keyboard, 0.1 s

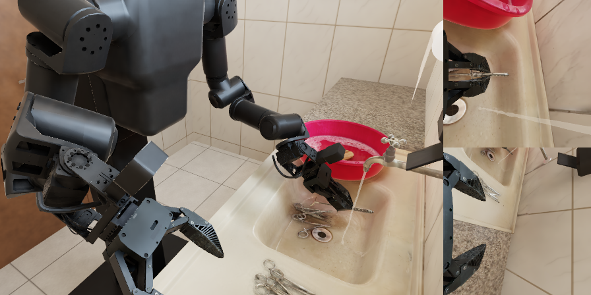R 1 369 246, 78 60 -20, -27 2 -96, 95. L 392 595 688, 74 64 -18, -42 24 -88, 10. Camera 675, 0 49 87, 100 0 0

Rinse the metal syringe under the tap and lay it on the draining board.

L> a4 r5 s11 k1 e1 l1 x10
